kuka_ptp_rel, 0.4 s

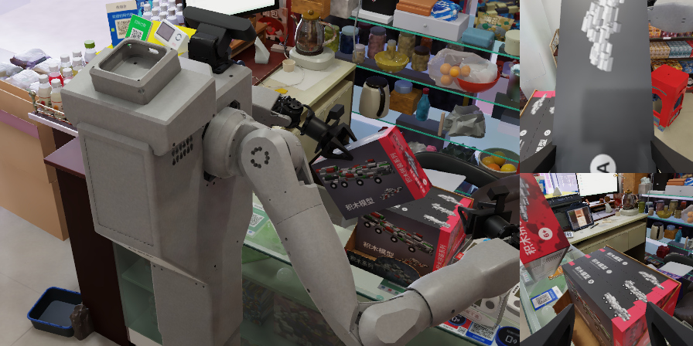R joints 29 -43 -43 91 -43 -10 80, 400 -579 341, 64 76 -13, 76 -65 -8, 56. L joints 65 29 -85 -112 61 17 12, 414 -246 396, -3 -96 -29, -100 5 -3, 53. Torso joints -90. Base. Head 0 55. Camera -1112 -824 1466, 71 41 -58, 50 -87 0

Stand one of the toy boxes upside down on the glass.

R: PTP_REL {A1 -3.90, A2 1.80, A3 10.42, A4 3.36, A5 -8.96, A6 2.08, A7 5.03}
R: GRIP(73.7)
L: PTP_REL {A1 -12.26, A2 9.21, A3 3.99, A4 -1.04, A5 -3.62, A6 -25.05, A7 7.23}
L: GRIP(12.6)
